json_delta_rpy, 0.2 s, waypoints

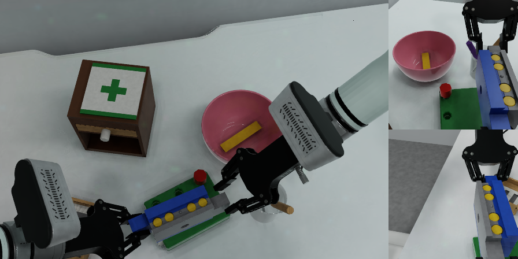R 291 -87 150, -17 69 -70, 97 24 0, 31. L 272 53 137, 17 -70 -69, -97 -24 0, 19. Camera 96 1 806, 42 -8 -90, -18 -98 0

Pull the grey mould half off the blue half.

{"right": {"position": {"x": -4.8, "y": 11.9, "z": -11.8}, "rotation": {"roll": 0.4, "pitch": 0.4, "yaw": 0.1}, "grip": 0.00}, "left": {"position": {"x": 0.4, "y": 0.0, "z": 0.1}, "grip": 0.00}}
